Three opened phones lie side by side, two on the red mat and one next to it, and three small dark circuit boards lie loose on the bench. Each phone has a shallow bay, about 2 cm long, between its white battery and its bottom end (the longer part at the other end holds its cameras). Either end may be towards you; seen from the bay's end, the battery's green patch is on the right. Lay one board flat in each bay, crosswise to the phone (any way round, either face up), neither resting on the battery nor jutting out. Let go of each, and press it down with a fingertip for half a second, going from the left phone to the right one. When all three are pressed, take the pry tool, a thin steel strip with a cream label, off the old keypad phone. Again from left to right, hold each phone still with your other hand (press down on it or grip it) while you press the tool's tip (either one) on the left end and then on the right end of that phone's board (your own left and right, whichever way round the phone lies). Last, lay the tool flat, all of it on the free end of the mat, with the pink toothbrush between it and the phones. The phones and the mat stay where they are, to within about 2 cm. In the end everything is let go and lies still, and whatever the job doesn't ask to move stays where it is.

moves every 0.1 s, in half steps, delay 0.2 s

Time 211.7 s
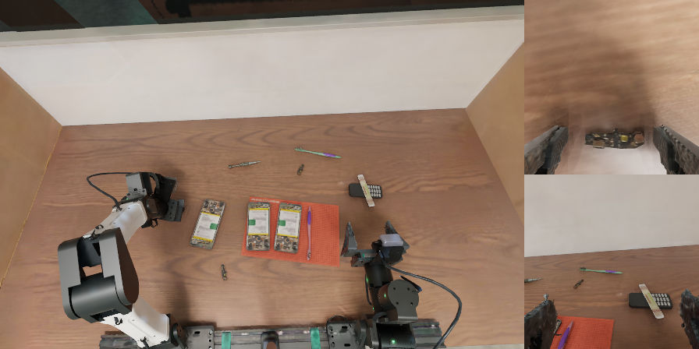C562 R565670304499504600600503501092 L423716336508592540598501479063

L503510492
L503508492
L503508492
L503508492
L503508492
L503508492
L503508492
L503508492
L503508492
L503508492
L503508492
L502506494
L503506492
L502506494
L502506494
L502506494
L502506494497500498478
L502506494497500498478
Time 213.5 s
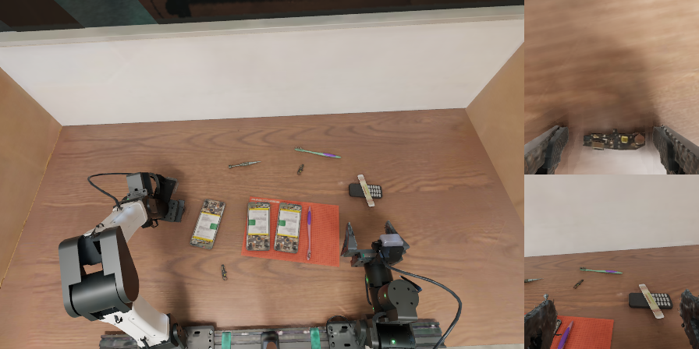C562 R565670304499504600600503501092 L423716336508592539598500479063

L505504496498500499490
L505504496500500497494
L505506496497500498494
L506506495497500498494
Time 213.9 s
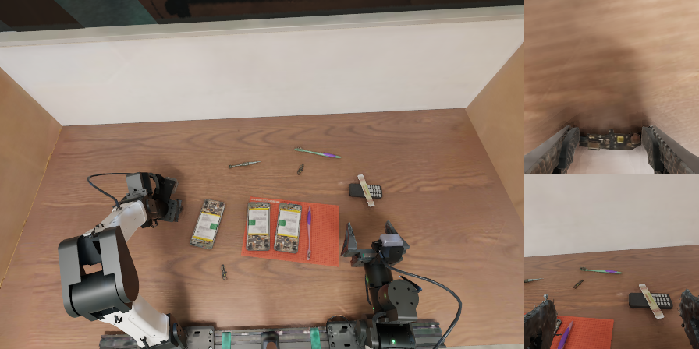C562 R565670304499504600600503501092 L422716336507592539598501480047

L505504496500500497504
L505504496
L506502495
L506498495
L504474501506500499500
L503450510514500501500
L512430504520500503500
L521412496525500504500
L546410473526500502500
L572422450523502500500
L590446430520502498500
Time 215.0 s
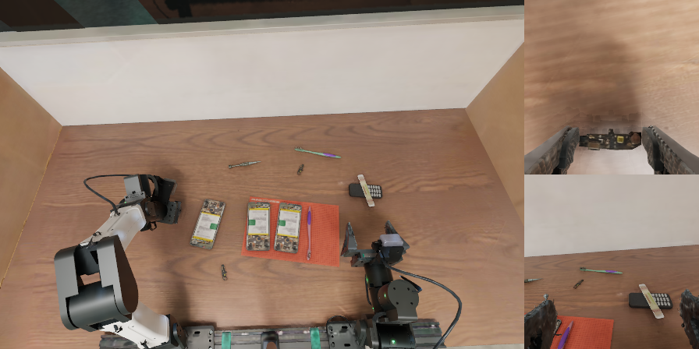C562 R565670304499504600600503501092 L425710332507590543598502480047

L588458426520500498500
L583474425517498498500
L579482427517496498500
L560494445511494499500
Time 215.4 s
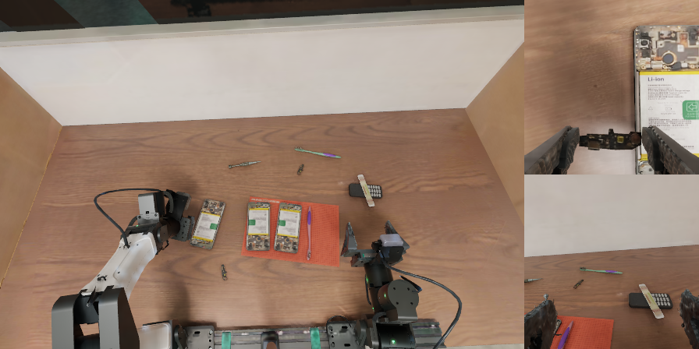C562 R565670304499504600600503501092 L440707317511588546597501475047

L541502461506492499500
L517500485504490501500
L507494498506492499500
L501484508510494500500
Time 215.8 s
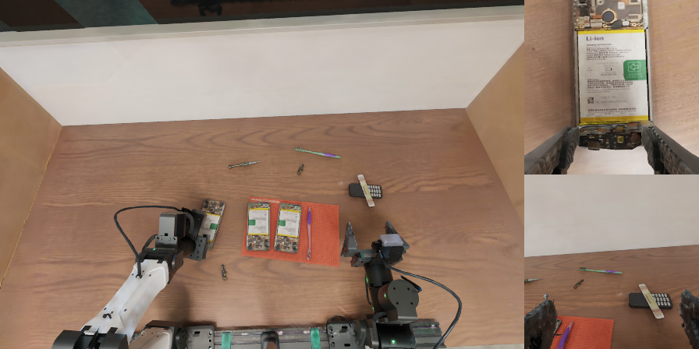C562 R565670304499504600600503501092 L449711306511589543597500475047

L503482510510496500500
L503482510510498500500
L504482511510498500500
L504482511512498501500
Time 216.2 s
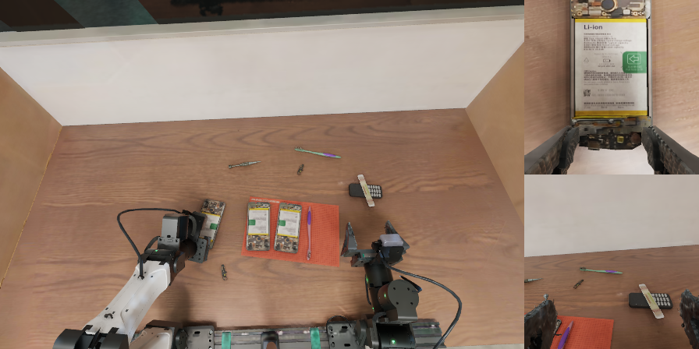C562 R565670304499504600600503501092 L449711306511590543597500477047

L504482511512498501500
L501484508510498500500
L499486507507498501500
L499492504
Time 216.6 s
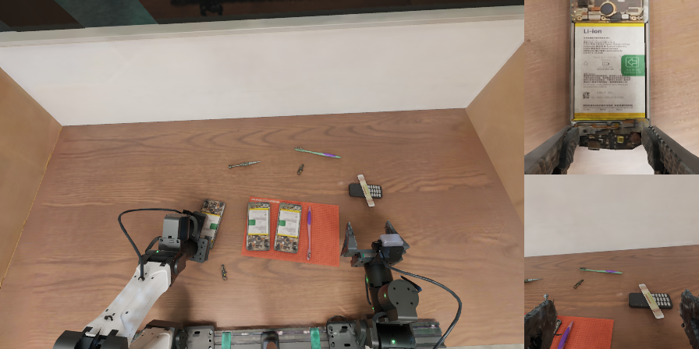C562 R565670304499504600600503501092 L449710307510588546597501477047

hold
hold
hold
L500506500497502500500
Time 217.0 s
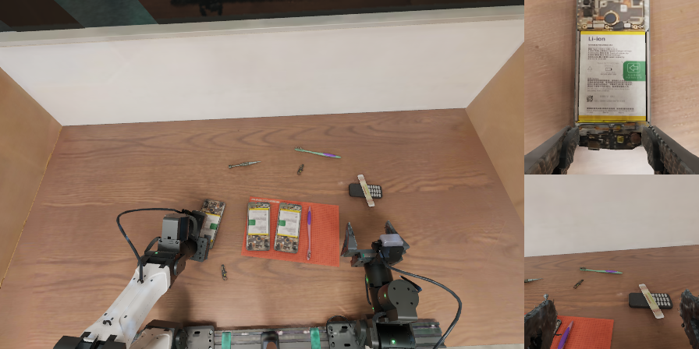C562 R565670304499504600600503501092 L449709307509588547598501478047

L500514500493504499500
L498522499490504500500
L498524499489504501500
L499520502492504501500
L499510504494504501500
L499510504494504501500
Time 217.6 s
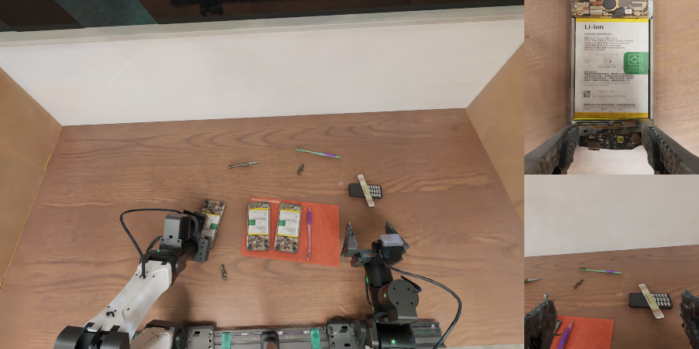C562 R565670304499504600600503501092 L449712306509590543597501478047

L499512504494504501500
L499510504494504501500
L499508507
L500502510
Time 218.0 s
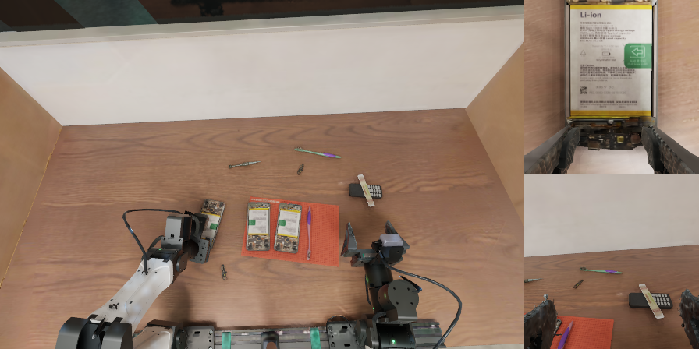C562 R565670304499504600600503501092 L449715305508591540597501477047

L500500510
L501500508
L499500507
L501498508
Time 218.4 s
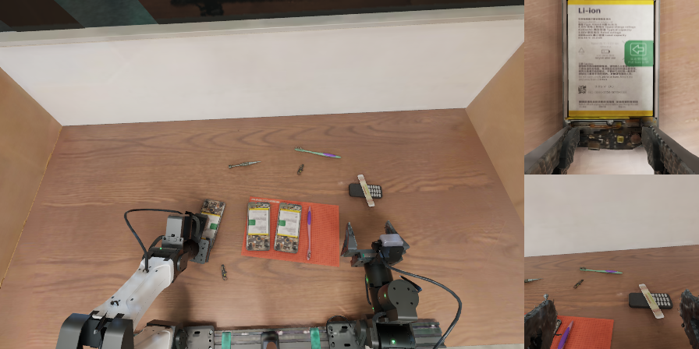C562 R565670304499504600600503501092 L449715305508592539597501477047

L501496508
L501498506
L499498504
hold
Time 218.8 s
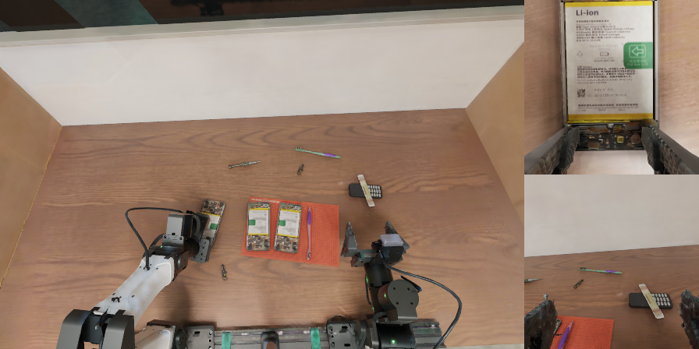C562 R565670304499504600600503501092 L449715306509592539597501475047

hold
hold
hold
L500498500498498499514
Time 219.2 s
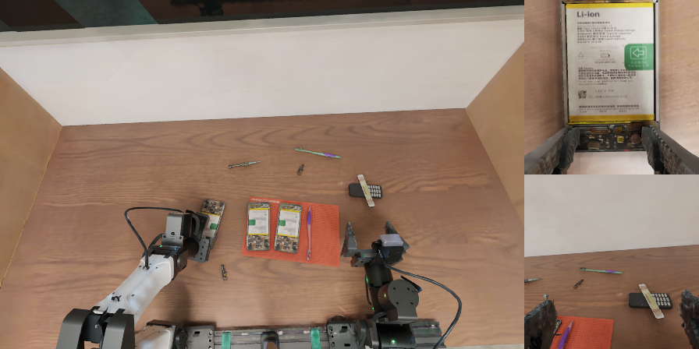C562 R565670304499504600600503501092 L449715306509592539597501475047

L500498500498498499512
L500500500498498499506
L501502496
L499502494
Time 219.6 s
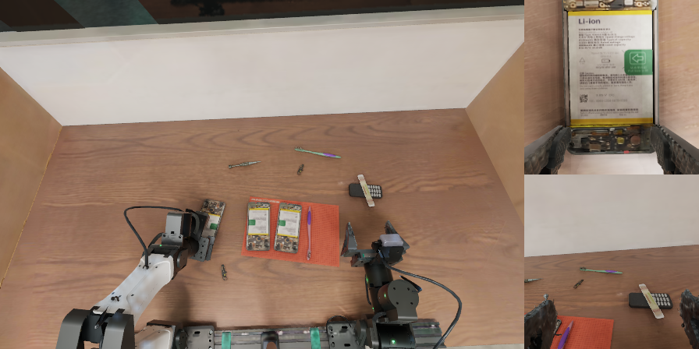C562 R565670304499504600600503501092 L449715307509591540597501475058

L500502497
hold
hold
L500490503504500501500
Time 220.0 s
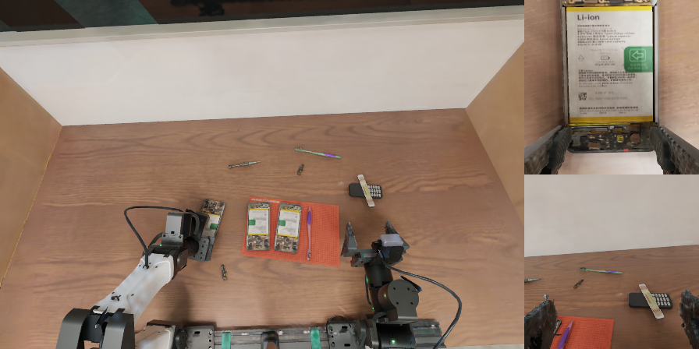C562 R565670304499504600600503501092 L449715307509592539597500476058

L501482506508500499500
L502462514517500498500
L502444520524500498500
L502450517521500499500
L501464511516500499500
L501480506508500499500
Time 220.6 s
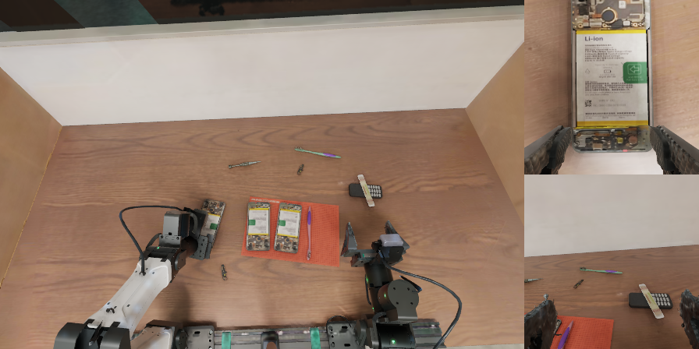C562 R565670304499504600600503501092 L449709309510588547597502476058

L500486503
L500490503504500501460
L500492503504500501460
L500498500502500501465
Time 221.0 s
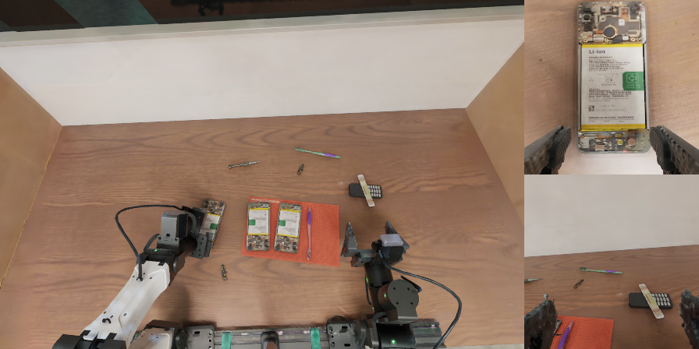C562 R565670304499504600600503501092 L449707310510587549597502476036

L500506497499500502482
L499514494494500501500
L497524490490500503500
L499522492490500503500
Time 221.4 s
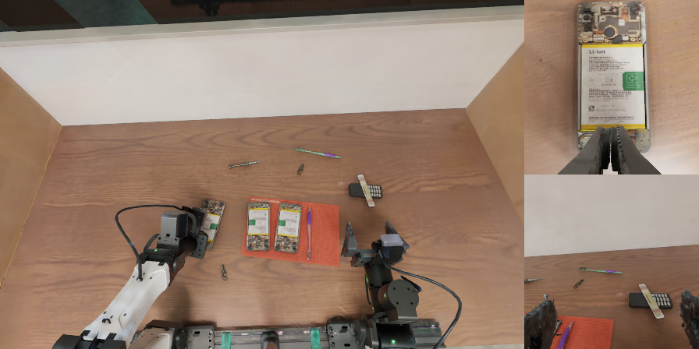C562 R565670304499504600600503501092 L449708310510587548597502476000

L499522492492500501500
L499520492492500501500
L499520492492500501500
L499520492492500501500
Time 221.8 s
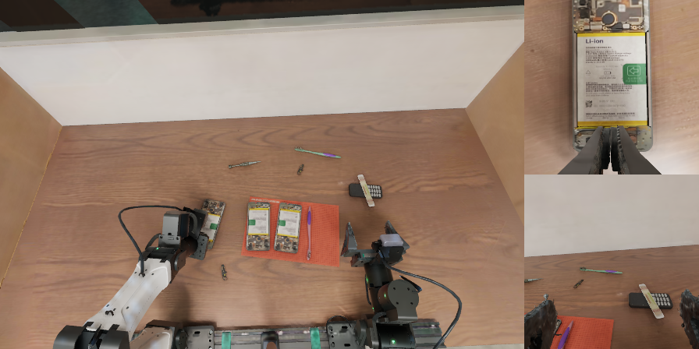C562 R565670304499504600600503501092 L449711308510589544597501476000

L499520492492500501500
L499518492493500502500
L499516494494500501500
L499514494
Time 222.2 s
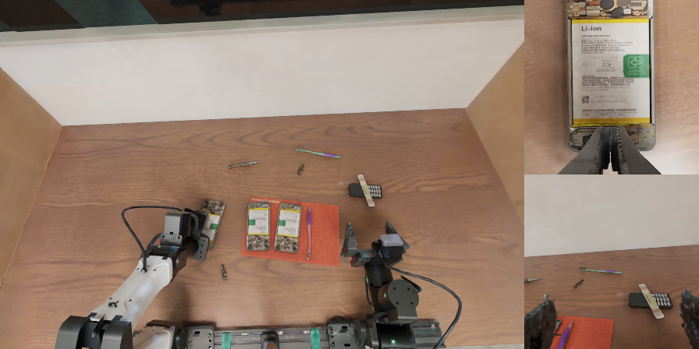C562 R565670304499504600600503501092 L449713307510591541597501476000

L499512494
L500508497
L500508497
L500508497
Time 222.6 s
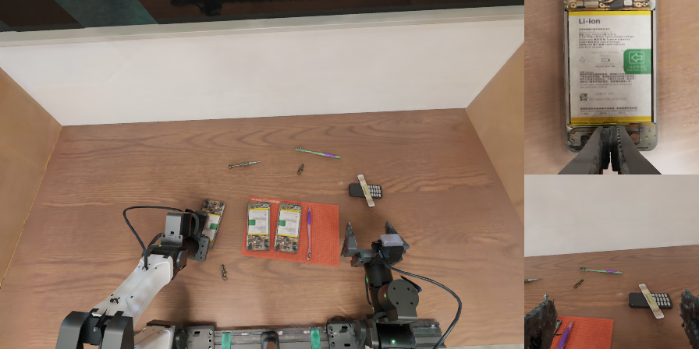C562 R565670304499504600600503501092 L449714307510591540597500476000

L500508497
L499508494
L499506494
L498506493
L499506494
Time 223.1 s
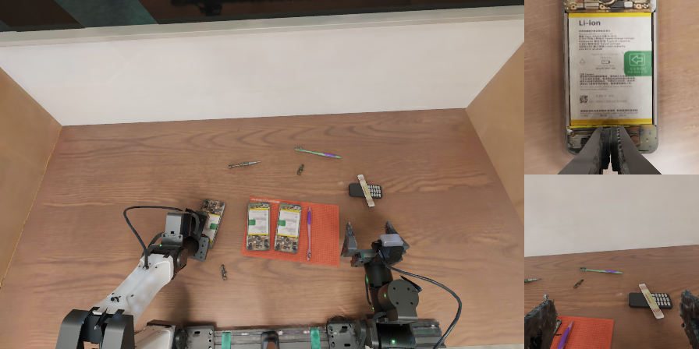C562 R565670304499504600600503501092 L449714307510591540597500476000

L499506494
L499506494
L499506494
L499506494
L499504494
L499504494
